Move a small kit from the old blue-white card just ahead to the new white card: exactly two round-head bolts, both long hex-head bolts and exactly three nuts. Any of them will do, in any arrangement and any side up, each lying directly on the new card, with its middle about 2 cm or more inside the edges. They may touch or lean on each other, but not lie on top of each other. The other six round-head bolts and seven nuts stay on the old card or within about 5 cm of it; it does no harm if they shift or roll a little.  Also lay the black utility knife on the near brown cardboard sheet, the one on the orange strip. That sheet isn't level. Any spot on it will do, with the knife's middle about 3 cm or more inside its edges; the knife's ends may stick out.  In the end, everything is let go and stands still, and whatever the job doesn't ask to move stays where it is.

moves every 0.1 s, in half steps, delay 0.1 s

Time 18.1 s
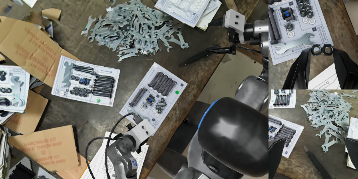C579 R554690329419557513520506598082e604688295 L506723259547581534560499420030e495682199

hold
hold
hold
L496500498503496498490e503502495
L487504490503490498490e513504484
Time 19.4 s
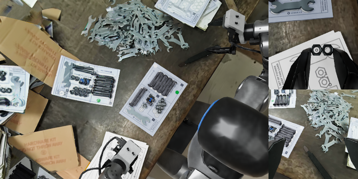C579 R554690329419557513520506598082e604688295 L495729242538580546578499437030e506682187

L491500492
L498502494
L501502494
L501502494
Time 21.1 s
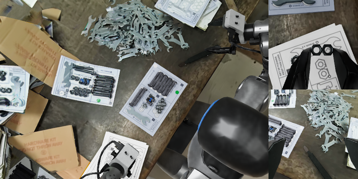C579 R554690329419557513520506598082e604688295 L494729241537581546578499438030e506682187

hold
L489504506
L479506512500502500490
L480508510
L499518498
L514524492
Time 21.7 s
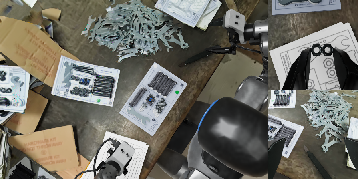C579 R554690329419557513520506598082e604688295 L491730243537581546578500437030e506683188

L517526492
L513528494
L509524495
L508520497
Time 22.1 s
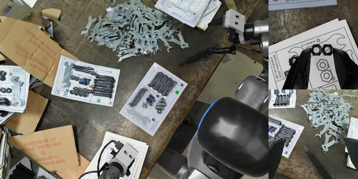C579 R554690329419557513520506598082e604688295 L494734241538581545577499437030e507684188

L504514499
L503510500
L503508500500500500514
L501504502500500500509
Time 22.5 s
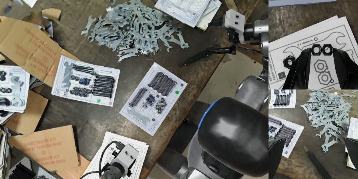C579 R554690329419557513520506598082e604688295 L494736241538581545577499437031e507685188

L501502502502500499507
hold
hold
hold
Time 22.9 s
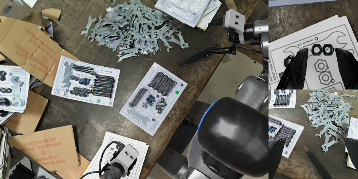C579 R554690329419557513520506598082e604688295 L494736241538581545577500436039e507685188

L502482503
L502462503
L508438542500498500494
L510428581500496500494
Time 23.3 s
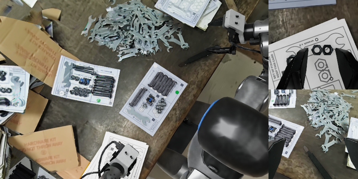C579 R554690329419557513520506598082e604688295 L494729245537581546578500437036e504684190

L517426606
L525434603496494495500
L523464561495494494500
L518490519493496495500
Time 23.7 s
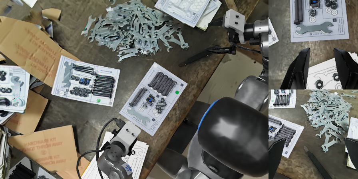C579 R554690329419557513520506598082e604688295 L496718261535581548579501439034e498685197

L506506495495498497500
hold
hold
hold
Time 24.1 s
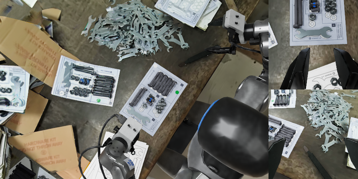C579 R554690329419557513520506598082e604688295 L496719261536581547580499440034e497686199

L500502510502498499500e499504506
L498512532505494496500e495516522
L497524564507490492500e490528549
L497538589505488491500e486534572
L504548602499490496500e485530591
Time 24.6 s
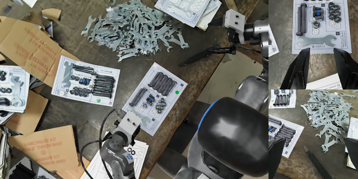C579 R554690329419557513520506598082e604688295 L497721271539576551582497442034e496689206

L512552603494494502500e488522598
L519550592491498507500e493512597
L517544573489502511500e498504581
L510530545491502512500e498498555
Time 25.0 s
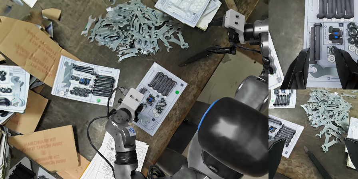C579 R554690329419557513520506598082e604688295 L501729288537578550582497443034e494692221

L502516522495502509500e499498528
L498504507499500506500
L498496507
L498494507
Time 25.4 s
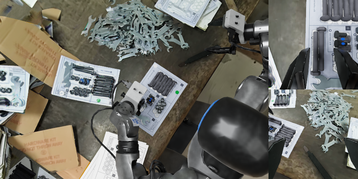C579 R554690329419557513520506598082e604688295 L501732290535581547582497443034e495692225

L498494507
L498494507
L498494507
L498494507
L498494507
L498494507
L499494506
L498494504
L498494504
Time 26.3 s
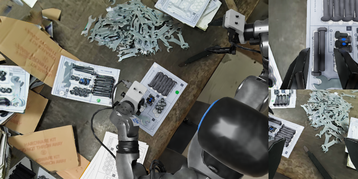C579 R554690329419557513520506598082e604688295 L501731290534581548582498443034e495692226

L498496504
L500496503
L500496503
L500496503
L500496503
L500496503
L500496503
L500496503
L498496501
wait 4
L498512501
L498524501
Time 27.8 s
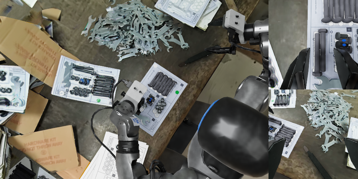C579 R554690329419557513520506598082e604688295 L501731291534581548582499443034e495692226

L498526501
L503532498
L503534498
L505536496
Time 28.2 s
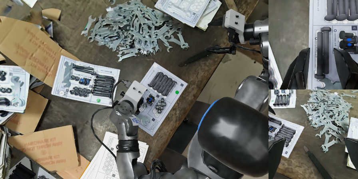C579 R554690329419557513520506598082e604688295 L500735291534581549582500443034e496693226

L503532495
L505526496
L505520496
L505516496
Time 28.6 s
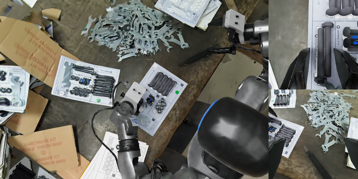C579 R554690329419557513520506598082e604688295 L500739291534581549582500443034e497695226

L505512496
L506510495497500500467
L506508495496500498467
L506508495497500500481
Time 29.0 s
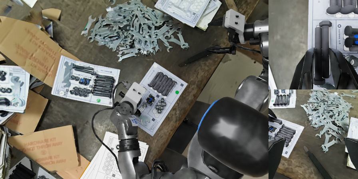C579 R554690329419557513520506598082e604688295 L500740291533581549582500443020e497695226

L506508495498500497481
L505508496499500498481
L505488496
L506468495
L501444459499496498490
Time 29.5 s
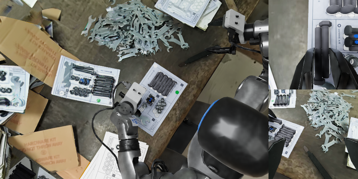C579 R554690329419557513520506598082e604688295 L500738291532582548583500444020e496694223

L493428424500492497490
L491424398500490497490
L498420400502492496490
L494418403505490496490
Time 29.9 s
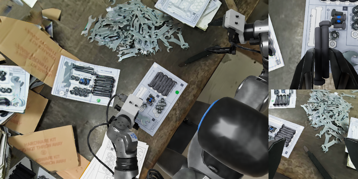C579 R554690329419557513520506598082e604688295 L496726274529582549587500450020e495689210

L490420401505490496490
L496444440505494496490
L500468480
L505488503
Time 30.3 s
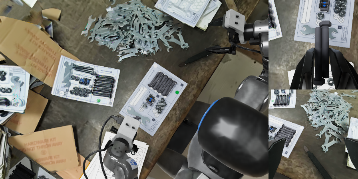C579 R554690329419557513520506598082e604688295 L495716262527581552589500454020e496683198

hold
hold
L502502496
L502502496
L500504497
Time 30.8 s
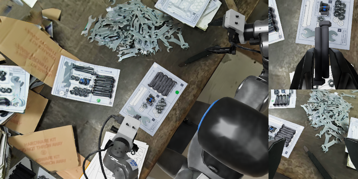C579 R554690329419557513520506598082e604688295 L495716262527581552589500454020e496683198

L500504497
L502504496
L502504496
L502504496
L502504496
L502504496
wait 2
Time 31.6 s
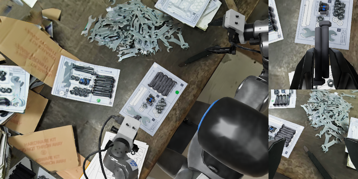C579 R554690329419557513520506598082e604688295 L495716262528581552589499454020e497683197

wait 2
L497500500e502500499
L495504497502498499490e507504492
L491510489505496496490e518506484
L487516480509492495490e527510473
L478518472510490497490e535508467
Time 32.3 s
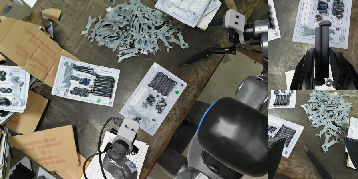C579 R554690329419557513520506598082e604688295 L495718260530579554590496456020e500684195

L472518461512490499490e540506463
L469520448510490503490e545500460
L470524437507490505490e548496457
L473522427503490508490e547490460
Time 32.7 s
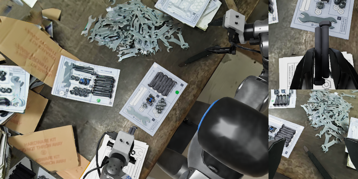C579 R554690329419557513520506598082e604688295 L492725248527576559593495464020e508684187

L477520419500492510490e547484463
L482518415497494510490e544480465
L487512419496498511490e539478472
L491508428495500509490e531480478
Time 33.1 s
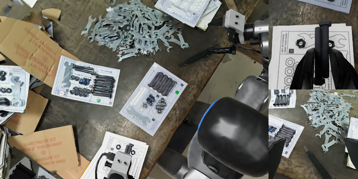C579 R554690329419557513520506598082e604688295 L490728234522578558595497468020e515681181

L495504442493500508490e525482483
L497502464497500505490e515488490
L499500483e506494495
L499500493
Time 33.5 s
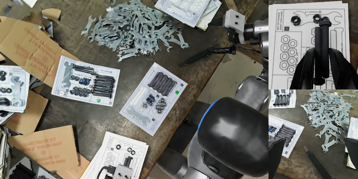C579 R554690329419557513520506598082e604688295 L489729227519580556595500468020e519679179

L502502496
L502502496
L503502498
L505502496
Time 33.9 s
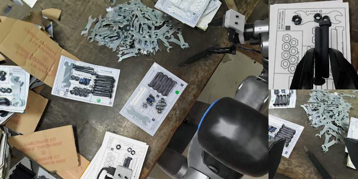C579 R554690329419557513520506598082e604688295 L489729227519581556595500468020e519678179

L503502498
L503502498
L503502498
L503502498
L503502498
L503502498
L503502498
L503502498
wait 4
L490504497
L478508495
L479510496
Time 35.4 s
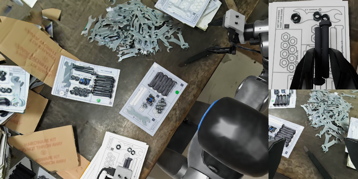C579 R554690329419557513520506598082e604688295 L487730226519580556595500468020e519679179

L498516497
L514520502
L517524505
L517526505
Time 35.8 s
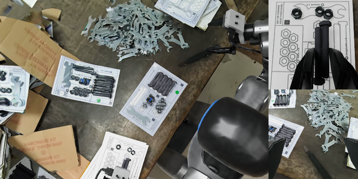C579 R554690329419557513520506598082e604688295 L488732226520581556595499468020e518680180

L511524504
L507520502
L501514502
L501510502
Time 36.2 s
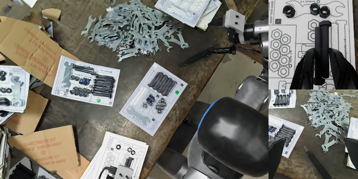C579 R554690329419557513520506598082e604688295 L490736226521580556594499467020e519682180

L501508502500500500514
L501506502500500500509
L501506502499498498507
hold
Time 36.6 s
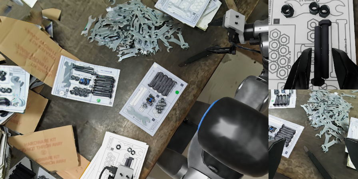C579 R554690329419557513520506598082e604688295 L490736226520581556594499467029e519682180

hold
hold
L500482500
L500462500
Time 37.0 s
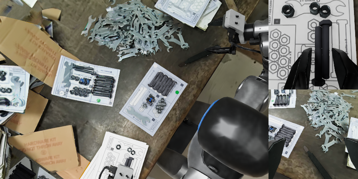C579 R554690329419557513520506598082e604688295 L490735226520581555595498468029e518681180

L513438539500504503500
L522426580501508504500
L536422604500510503500
L539424607498508501500
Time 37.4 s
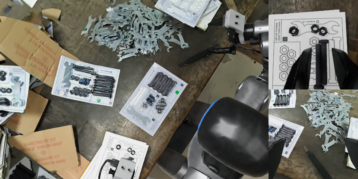C579 R554690329419557513520506598082e604688295 L492724237520581554593501464029e514678181

L548430603496508498500
L551436597492508496500
L544470552491504492500
L532502508487500490500
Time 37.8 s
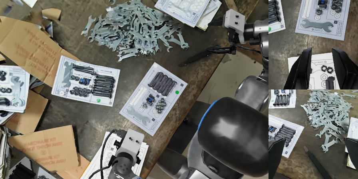C579 R554690329419557513520506598082e604688295 L499711255522582553591503458029e502677189

L516516488490498490500
hold
hold
L496500501
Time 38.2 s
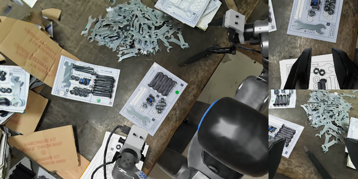C579 R554690329419557513520506598082e604688295 L500712254524583550591499459029e500677191

L494498502
L497498502
hold
hold
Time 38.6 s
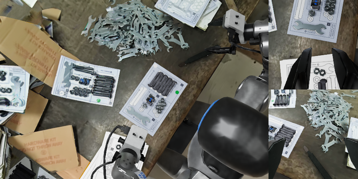C579 R554690329419557513520506598082e604688295 L500712254524583551591499459029e499678191

hold
L497500505503498500500e500504503
L490502516506494498500e499512508
L484506531511490491500e495526519
L477512549513486487500e492538532
L478522563515484483500e487548546
L483530575512484480500e487550561
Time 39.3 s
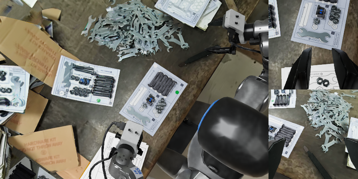C579 R554690329419557513520506598082e604688295 L497713263527576559593495464029e498684197

L491538586508488478500e487550574
L504542599504494479500e485546591
L522548605498502481500e488538604
L540550609492508486500e492526613
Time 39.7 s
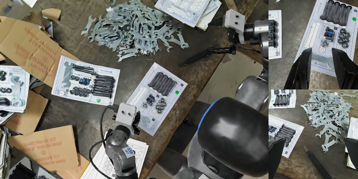C579 R554690329419557513520506598082e604688295 L498719281534568565593484467029e496691212

L554550605486514496500e499514618
L564548597482520506500e507502619
L566544588481524518500e514490614
L561538574481526525500e520480606
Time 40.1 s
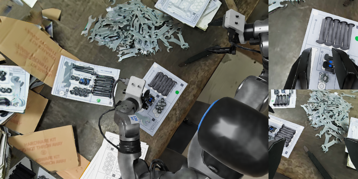C579 R554690329419557513520506598082e604688295 L511727301540574553589483457029e498692234

L555532561484526531500e523474594
L544526549488524533500e526472579
L533518538490520533500e525474564
L519512528494516528500e522478547
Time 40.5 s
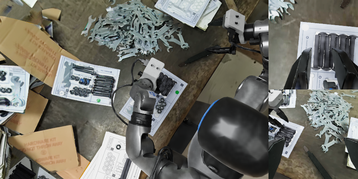C579 R554690329419557513520506598082e604688295 L519731309534584543584492447029e501689246

L510504520498510520500e515484532
L503500510499506511500e507492515
L502496509502504506500
L502492509
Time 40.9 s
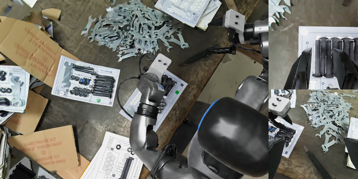C579 R554690329419557513520506598082e604688295 L519732310529587540583498444029e503687251

L503492508
L503490508
L503492508
L503492508
L503490508
L503492508
L503492508
L503492508
L503492508
L503490508
L502492506
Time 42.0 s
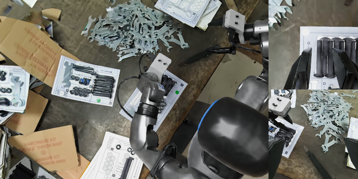C579 R554690329419557513520506598082e604688295 L519732311528587540583499444029e503687251

L504494505
L502496503
L502496503
L502496503
L502496503
L502496503
L502496503
L502496503
L501496502
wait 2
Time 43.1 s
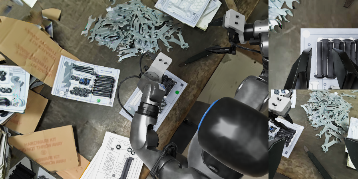C579 R554690329419557513520506598082e604688295 L519731311528587540582500443029e503687251

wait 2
L503512500
L507522499
L507526499
L503528498
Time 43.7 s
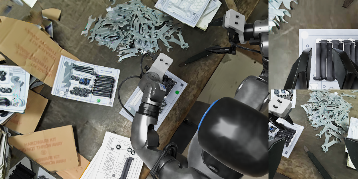C579 R554690329419557513520506598082e604688295 L520733311529587540582499443029e504688251

L502528499
L502526499
L501520502
L495514504
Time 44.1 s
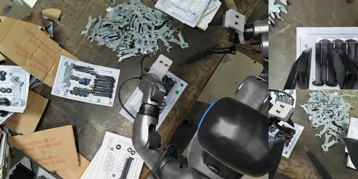C579 R554690329419557513520506598082e604688295 L520737311528587540582500443029e505689251

L492510506
L486512498
L484512492
L482514486
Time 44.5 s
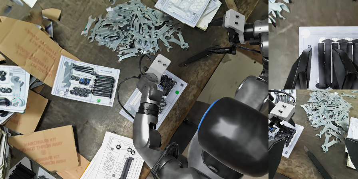C579 R554690329419557513520506598082e604688295 L518738312528587541582500443029e505689251

L484516482
L492512486
L496508488
L501504494499500498472
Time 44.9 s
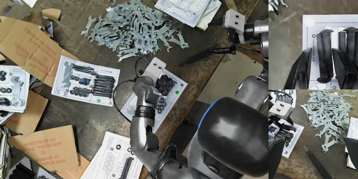C579 R554690329419557513520506598082e604688295 L515740309528587541582500443024e503690249

L502504496499500498472
L503504498499500498482
L503504498499500498482
L503504498499500498482
